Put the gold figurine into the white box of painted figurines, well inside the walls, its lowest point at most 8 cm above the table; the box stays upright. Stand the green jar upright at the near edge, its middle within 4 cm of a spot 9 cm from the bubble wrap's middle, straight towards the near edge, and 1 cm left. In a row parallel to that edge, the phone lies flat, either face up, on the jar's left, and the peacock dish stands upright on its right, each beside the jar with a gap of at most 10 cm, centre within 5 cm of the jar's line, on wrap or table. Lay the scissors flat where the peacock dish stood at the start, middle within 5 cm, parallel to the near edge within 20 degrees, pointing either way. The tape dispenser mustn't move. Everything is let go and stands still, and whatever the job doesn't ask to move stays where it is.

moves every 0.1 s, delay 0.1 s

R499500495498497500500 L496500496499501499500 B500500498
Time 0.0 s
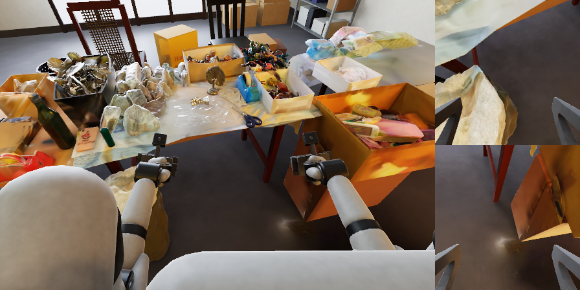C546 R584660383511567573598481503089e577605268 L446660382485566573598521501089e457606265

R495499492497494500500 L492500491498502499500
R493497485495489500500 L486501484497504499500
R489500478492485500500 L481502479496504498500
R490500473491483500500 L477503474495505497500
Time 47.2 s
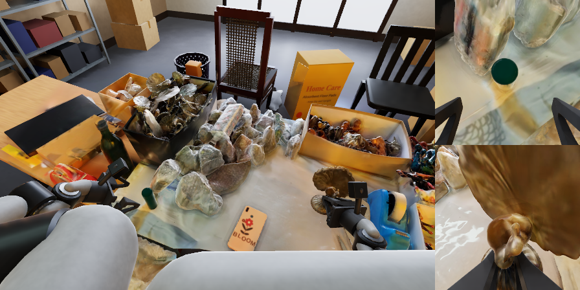C546 R585654337482542589598517512014e563609215 L434648339555575537557499418089e405554252

R486503468499484502490
R492501474499488501490
R491504472499488501490
R486501468500484502490
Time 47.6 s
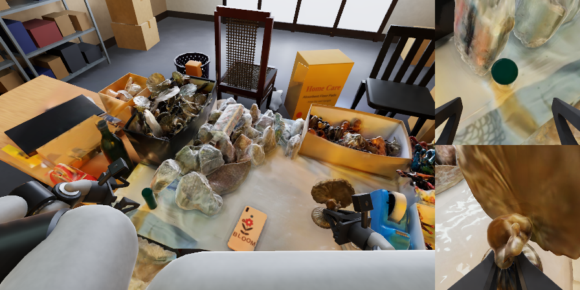C546 R581654327466543584594519528014e567605208 L435648339555575537557499418089e406554252

R492501474499488501490
R491505472498488501490
R486502470500485502490
R492503474500488501490e491497491
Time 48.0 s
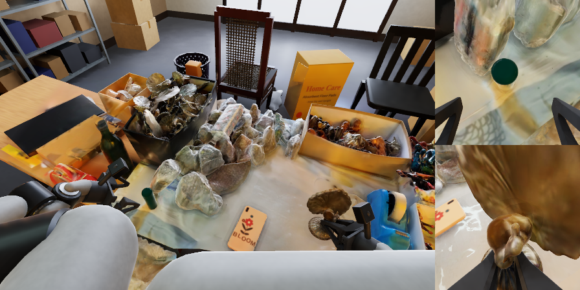C546 R576654318449541576586521546014e569602203 L434648339555575537557499418089e406554252

R495512477498492501490
R495515481499493501490
R497515482499494501490
R497513485499495501490
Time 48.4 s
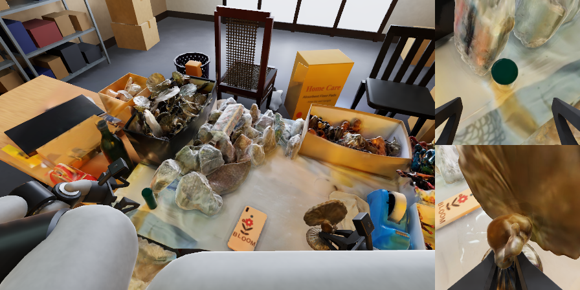C546 R573657311439540568579522557014e568601201 L434648339555575537557499418089e406554252

R498512490499497501490
R499512494
R499511496e490505504
R500509497e489505505
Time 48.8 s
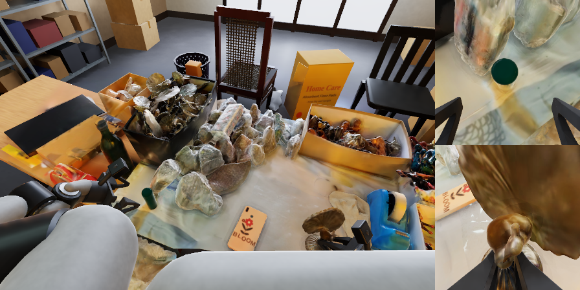C546 R572661308437541566577524559014e567601201 L434648339555575537557499418089e406554252

R500508498
R500508497
R499508497
R500505497
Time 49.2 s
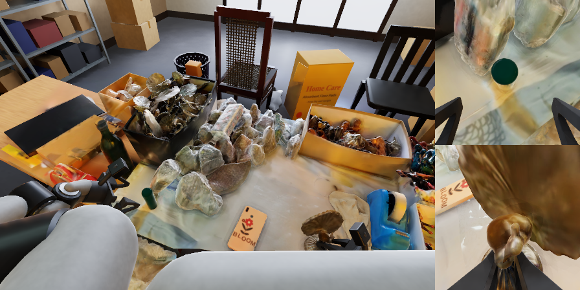C546 R572663308437541566577523559014e565603203 L434648339555575537557499418089e406554252

R500503498e493503502
R500502498e493502502
R500501498
R501501497
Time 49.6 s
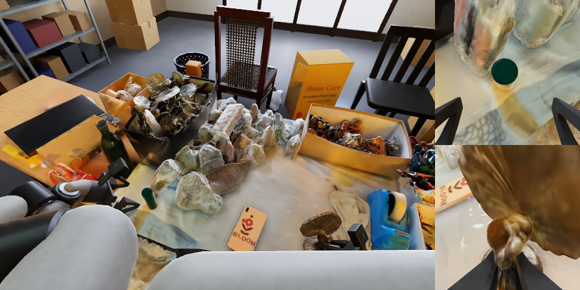C546 R572665308437541566577524559014e564603203 L434648339555575537557499418089e405554252

R501501497
R501501497
R501502498
R500502498
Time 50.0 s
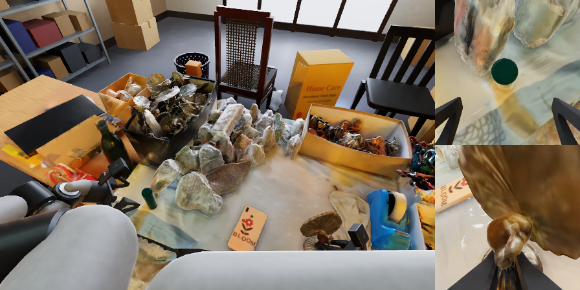C546 R572664308436541566577524560014e563603203 L434648339555575537557499418089e406554252

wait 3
R501500500500499500520
R500500500500499500520
R500500500500500499518
hold
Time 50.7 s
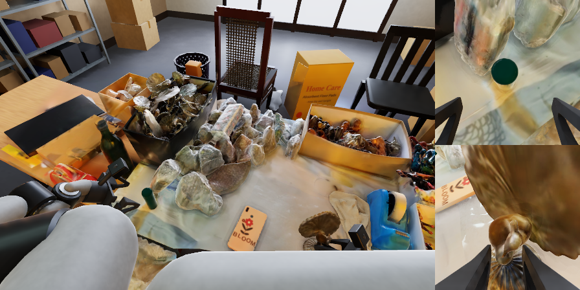C546 R572664307436540565576524560031e563603203 L434648339555575537557499418089e405554252

hold
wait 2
R509495491
R518489482
R521487479500493497500
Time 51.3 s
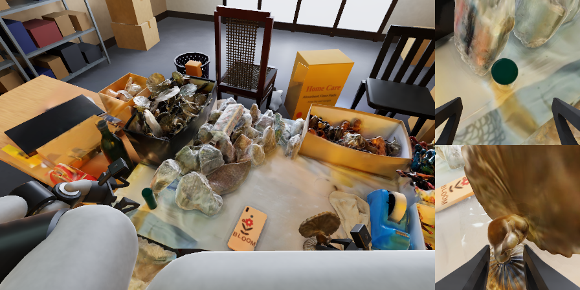C546 R574663306437541566577523560032e564603203 L434648339555575537557499418089e406554252

R513489482500486495500
R509490489501483492500
R510492493501483491500e513501507
R506494495501482491500e512502510
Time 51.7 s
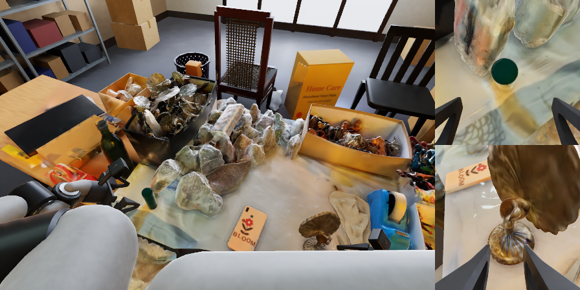C546 R580658300430546554567516573032e568600201 L434648339555575537557499418089e406554252

R507494497501482491500
R506495496501482491500
R507495497501482490500
R506495497501482491500
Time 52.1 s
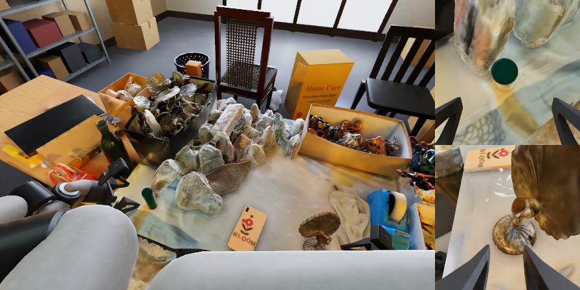C546 R581656298425555537548508587032e575600204 L434648339555575537557499418089e406554252

R507495496501482491500
R508495496501482490500e531487507
R507495496501482490500e534484507
R507496496500482490500
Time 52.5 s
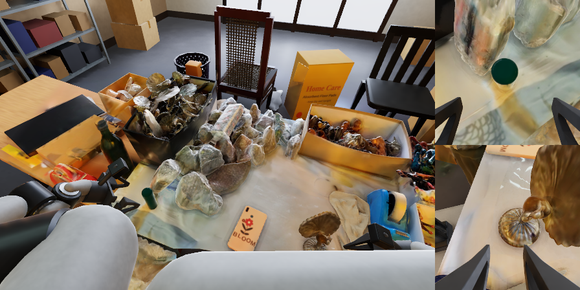C546 R583654297426564519525501597032e584597207 L435648339555575537557499418089e406554252

R507496497501482491500
R507497496501482491500
R507497497502482491500e529482512
R507498497502482491500e530479513
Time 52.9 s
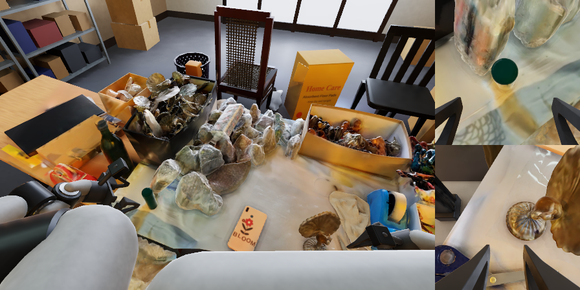C546 R585652296432573503501497600032e594592211 L435648339555575537557499418089e406554252

R506499497502481492500
R506500496502482492500
R506501496502482492500
R506500497502481492500e522482516
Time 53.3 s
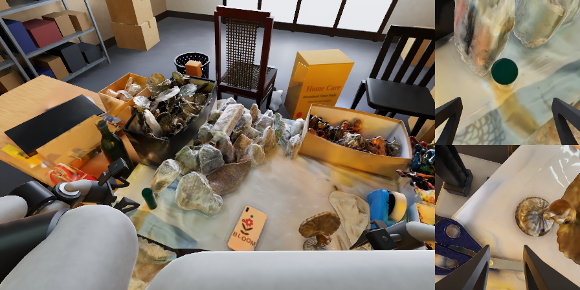C546 R587651295442581490476495597032e603586215 L435648339555575537557499418089e406554252

R506501497502481493500e523480518
R508502497503481493500
R506504496503482493500
R506504498504482494500
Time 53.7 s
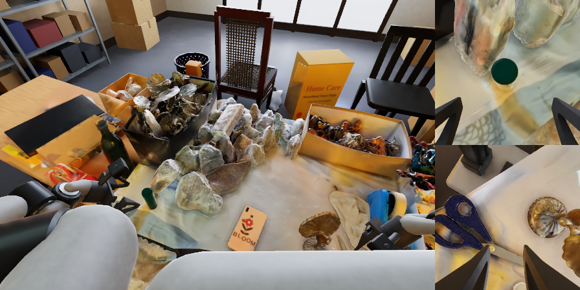C546 R589652293455587478450496587032e610580222 L435648339555575537557499418089e406554252

R506502500504481494500e513486517
R506503500504482494500e513485518
R506504499504481495500
R505506498504481496500
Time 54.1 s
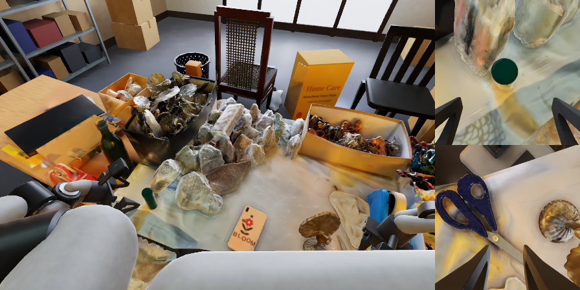C546 R591653292468591474429496571032e614576227 L435648339555575537557499418089e406554252

R505506499505481496500
R507506501505482496500
R505506500505482496500
R505506501505481497500
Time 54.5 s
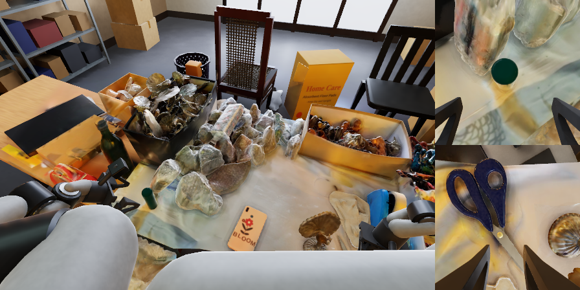C546 R593656291481594472413497549032e616574232 L435648339555575537557499418089e406554252

R503505502505482497500
R501503502503489499500
R500503502503490499500
R502505500504487498500
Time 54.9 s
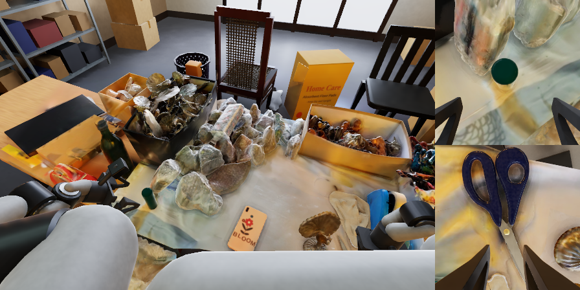C546 R595659291492596474404500529032e616575234 L435648339555575537557499418089e406554252

R500505500503489499500
R498503501503491500500
R500503501503491499500e501498503
R499502501502494500500e503496503
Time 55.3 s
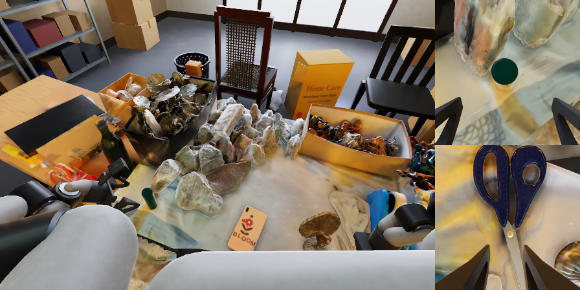C546 R595661290498597477401501514032e615577235 L435648339555575537557499418089e406554252

hold
hold
hold
hold
R499504498500501500535 L502503502501500500467
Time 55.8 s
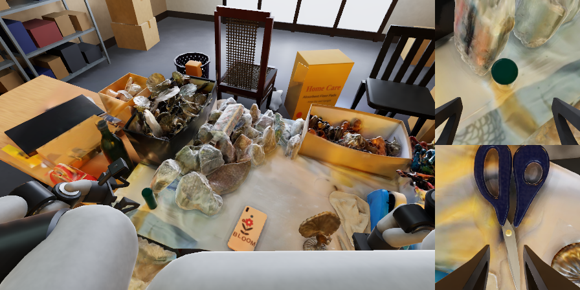C546 R595661290499598478400501510032e615577235 L435648339555575537557499418089e406555252

R499509496500501500535 L504505504501500499467
R499513493499501500523 L507508505500500499479
R497516491499502501505e500500499 L506509506
R498514494e502496500 L506506509
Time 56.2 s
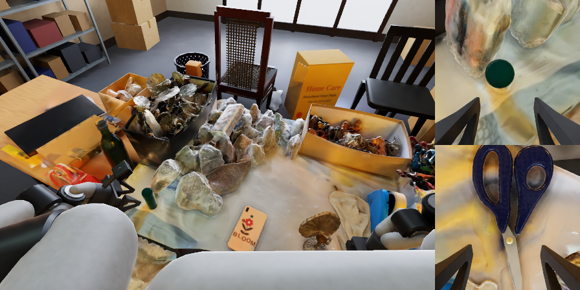C546 R594664289499597478401501511066e614578234 L437651339556574537557498418054e407560250

R500511495 L505504509
R498511494 L507509507
R499510496 L508512508
R499509497e502497503 L509511508
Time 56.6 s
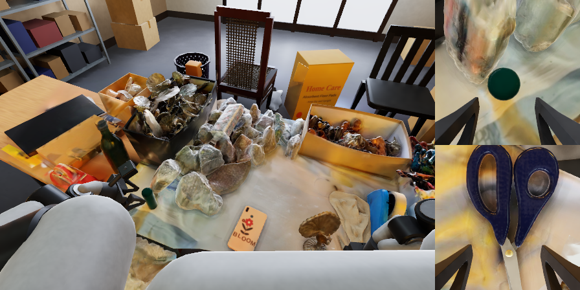C546 R594669287499598478401502511067e614578234 L439654342556574537557499418055e409567249

R500506499e504494505 L508508507
R503504500 L506505506
R503503502 L505505505
R501504500 L504506504
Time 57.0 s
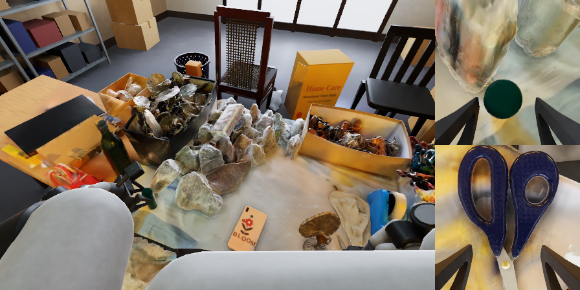C546 R594671286498597478401501511067e614578235 L442657344556574537557499418055e412573250

R500504499 L503506504
R500505499e502497503 L504505504
R500504500e503495504 L503504503
L502502502
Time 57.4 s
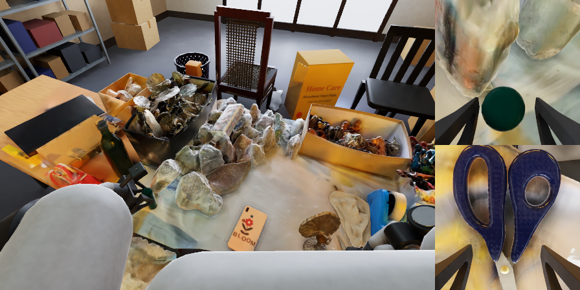C546 R593673285497597477401500511067e614578235 L443659345556574538557499418055e413575251

R503499502
R502500501
hold
hold
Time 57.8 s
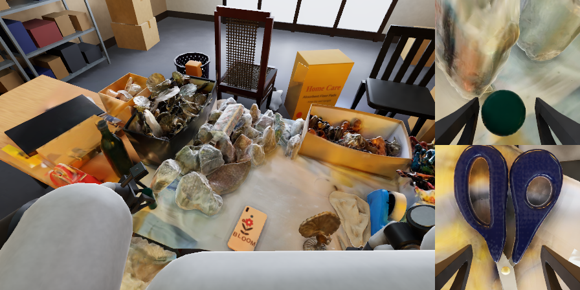C546 R594673286498597478401501511067e615577236 L444660345556574538557499418055e413576251

hold
hold
R500500501500501500460 L499500501500500500460
R501500501500501500460 L498500502500500500460
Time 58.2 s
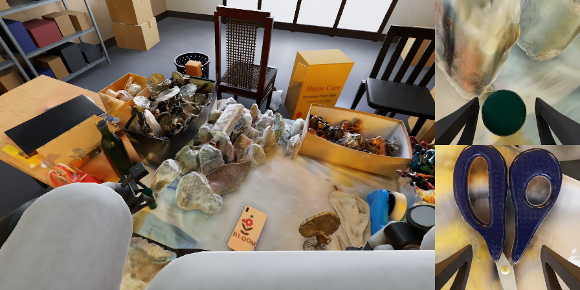C546 R594673286498597478401500511060e615577236 L444660346556574537557499418049e414576251

R501500500500500500460 L499500502501500500460
R500500499500500500462 L499499501501500500467
R499485500500500500462 L498494495500500500467
R499472500500500500462 L496487490500500500467
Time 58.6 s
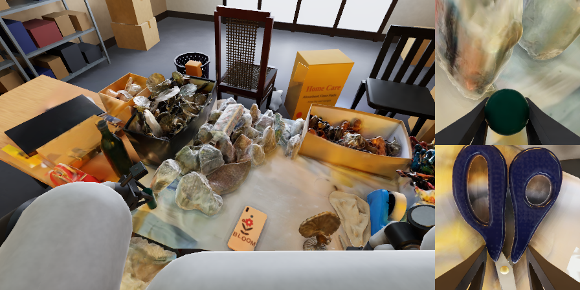C546 R594672286497598478401500513038e615576236 L443660346556574537557498418034e413575251

R500465498 L494482488
R501469495 L493484488
R497476488497499500490 L496487489
R496482488497499501490 L498489491501501501490
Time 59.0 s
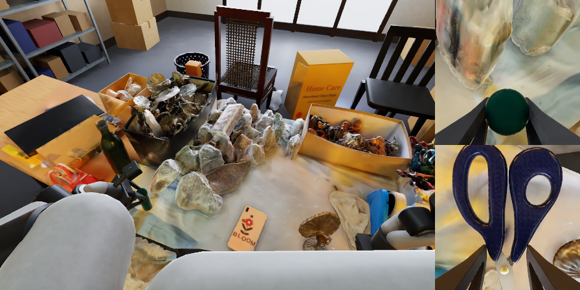C546 R595659289499598481401501514038e618570234 L441655342556574537557498418034e409568249

R497489492e494509489 L499492495
R498490496e494509491 L500493497
R497489499 L501493498
R499488501 L500492498
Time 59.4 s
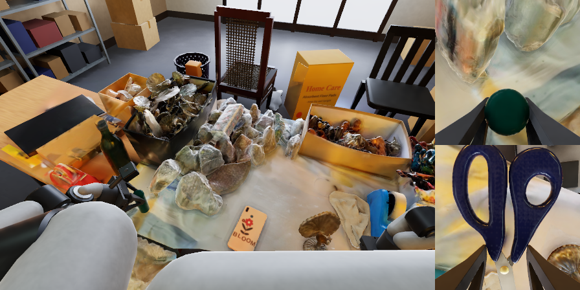C546 R594653286497597478401500514038e617572229 L440652338555575536557498418034e407561250

R500491499 L501492499
R498494496 L501493499
R498494497e497505496 L501494499
R499492498e497505496 L501494499
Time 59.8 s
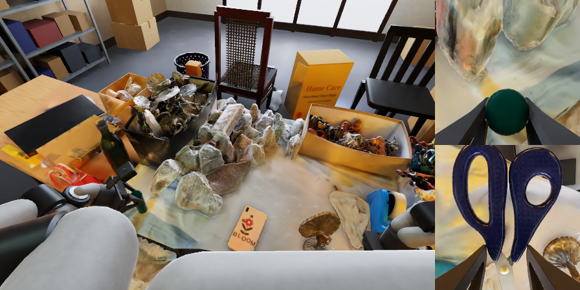C546 R594650286498598478401501514038e616572228 L439650337555575536557498418034e406556251

R498492500 L502494499
R500495500 L503496499
L503498500
R498501497 L504499500
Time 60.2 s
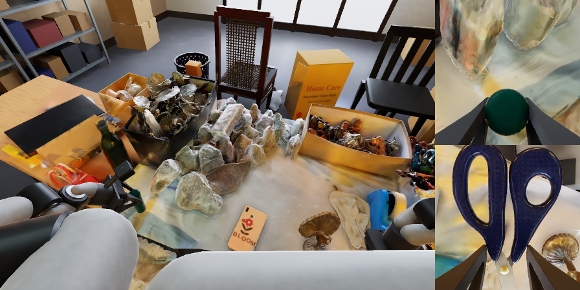C546 R594647287497598479401500514038e616573227 L438649337555575537556499417034e405553253

L504499500
L504499501
L504498501
L503498501
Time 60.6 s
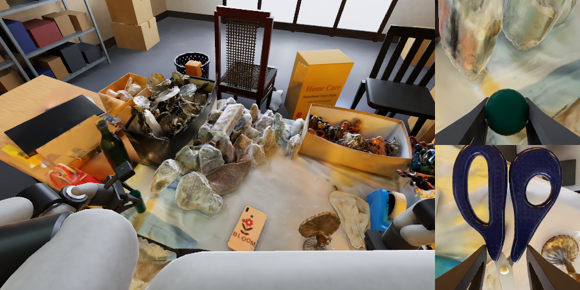C546 R594647286498598479401501514038e616573227 L439649337555575537556499417034e405553252

L502498501
hold
hold
R501496505500505500490 L506500499
R502493509500510500490 L511500497500501500490
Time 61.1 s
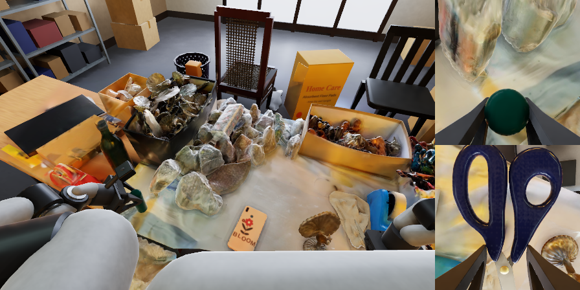C546 R594647286497598478401500514038e616572227 L440648337555575537556499417034e405553253

R504488516500516500490 L519501494500503500490
R506486519500519499490 L522502491499503501490
R505485520500520499490 L529502489499503501490
R505485520500520500490 L533502488499504501490
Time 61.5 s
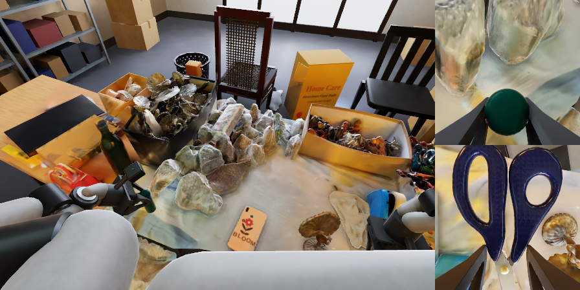C546 R594643291493598479405500531038e616572227 L447647336557573537554500416034e405553252

R506485521500520500490 L534502488499504501490
R506485522500520499490 L535502489500503500490
R504490515501512499490 L521502493
R504490516501512500490 L521502493499502500490
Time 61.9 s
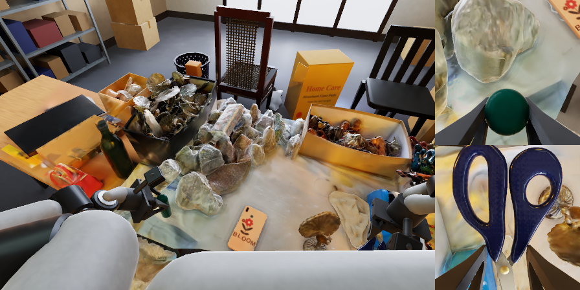C546 R596638299488597481417501556038e616571228 L462647331559573533549500413034e406556251

R503490520501517500490 L526502492499503501490
R503491517501513500490 L524499494
R502491518501512500490 L524500494500502500490
R502490522501517500490 L526501493500503502490
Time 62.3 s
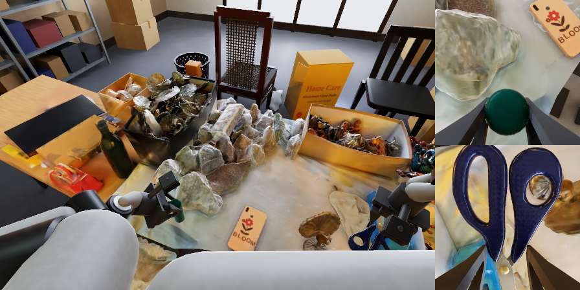C546 R597635305485598483429501570038e616571228 L470648327560574531547499412034e407562248

R502491518501512500490 L525498494e504510500
R500492518501512501490 L523498496500502499490e504509502
R501494522500517501490 L524498498501503502490
R502493519501512500490 L519497500
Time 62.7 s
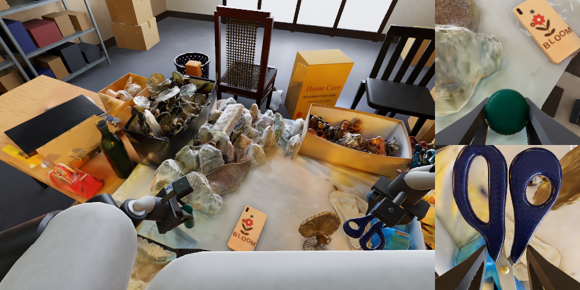C546 R598633311482597486444502583038e617571230 L480649324561575528543498410034e409566247

R500493521502511500490 L525496496501502499490
R499494525502516500490 L526499495500503501490
R500495520502512500490 L525498495e506509505
R500494523502511500490 L525496497500503499490e506507508
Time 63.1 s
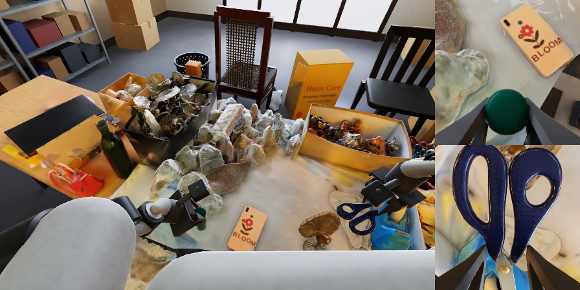C546 R598632318480597489459502591038e618569233 L489649321561575527541499409034e411572246

R500497527501516500490 L524497499502503502490
R502496522501512499490 L518499500
R503493525502512499490 L524497497501502499490
R501496530502517500490 L527499495500503501490e510510510
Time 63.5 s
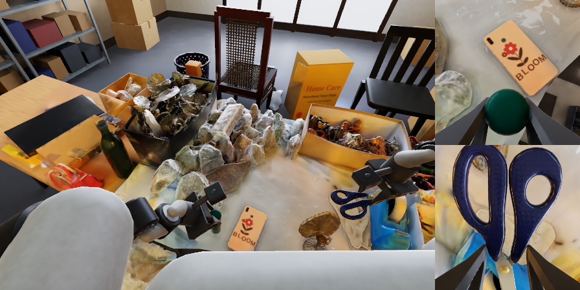C546 R598631326479597493477502597038e620565240 L500648319563574524537499407034e415577248

R502497522502512499490 L523499495e506504512
R505493526502512498490 L520497502502502501490
R504495528502515499490 L522500503502503502490
R506493524502511498490 L522500496
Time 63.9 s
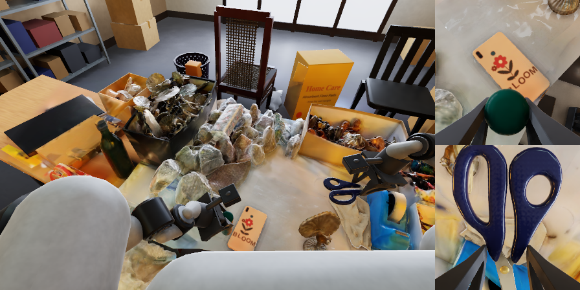C546 R597633333476597496495503600038e622558247 L509647316564574522533500406034e417579251

R507483523505505497490e499499506 L509500499e502498510
R506487529505510498490e495521504 L510502502501502502490e504498515
R502499527501517500490 L526502498501505502490
R498498522501512501490 L523499501501504500490
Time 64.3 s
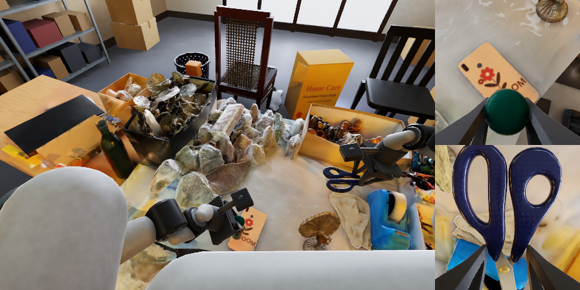C546 R599632340479598500509502600038e622555253 L517648313565574518529498404034e421582255

R499491530503512500490 L523499503501504500490
R504494534502517499490 L526503501500507502490
R500499524502513501490 L523502499499506501490e513505518
R497504524502512501490 L525498503501506500490e514503521
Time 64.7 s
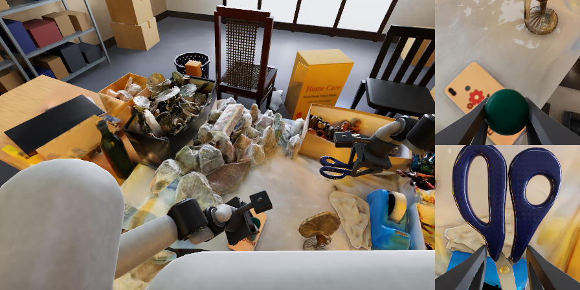C546 R599632349479598505528501596038e618564259 L528648312566574514522498402034e427587259

R500509530501516499490 L526502506501508501490
R499505525501512500490 L523501503501506500490
R494510521502508501490 L521498503501506500490
R499520522502509500490 L520502503500506502490
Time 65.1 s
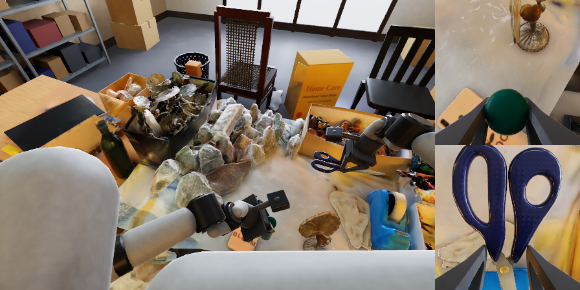C546 R598636357480598508542501591038e612571265 L536648313568573509514499401034e433589265

R498529523501511499490 L526503502500508501490
R492531517501506500490 L524502503501507500490
R493531515502503500490 L519506502500506501490
R497531514 L518508501500506500490
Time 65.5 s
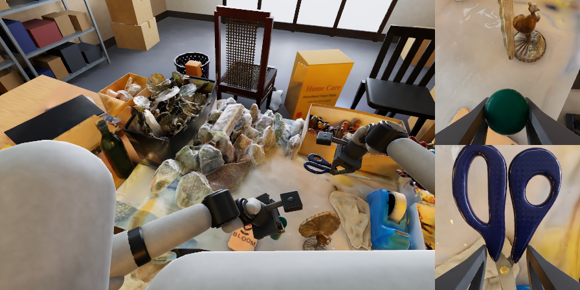C546 R597649362481598509551502586038e605578271 L544650313567574503506499400034e438591270

R498520509 L514504501500505500490
R496519507 L507506501
R498521509 L504508501
R500524507 L503511501
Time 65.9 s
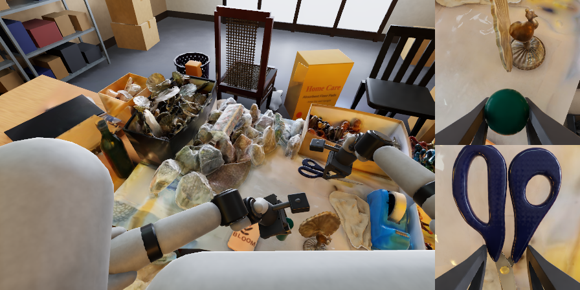C546 R595659365481598510552501586038e600582274 L549653313567574500501499400034e442592272

R498519507 L503508500
R498509508 L502505499500502500490
R500506507 L502505499
R502506506 L501507499
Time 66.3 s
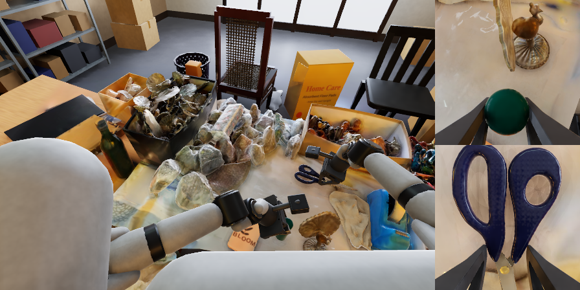C546 R594667365480598510552502585038e595584277 L549655314567574500501500400034e444593272

R503507505 L501506499
R503505505 L501506499
R503503506 L500506499
R504503506 L500505499
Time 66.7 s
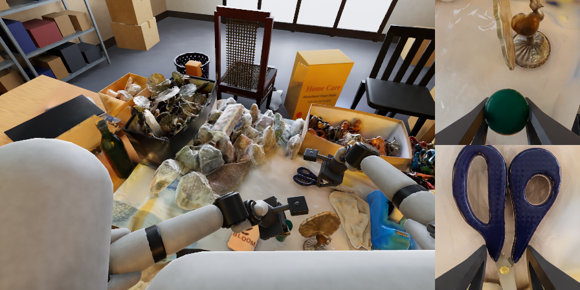C546 R594670365480598509552502586038e593585278 L549657314567574500500500400034e444593272

R504504506 L500505499
R503503505 L501504500
R502499505 L501503499
R503497505
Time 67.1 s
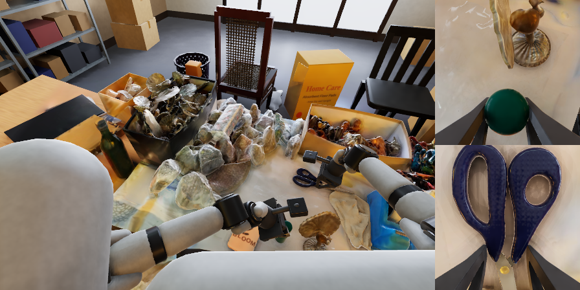C546 R594673365480598510552502586038e592586279 L549658314567574500500500400034e444594272

R504497505
R504497505
R504497505
R502498503
